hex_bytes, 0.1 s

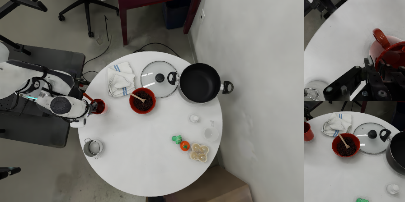R -350 940 70, 0 100 1, 72 0 70, 9. Camera 1026, -1 99 14, 100 1 0

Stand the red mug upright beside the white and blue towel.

7FF7FE81C800800800FFF
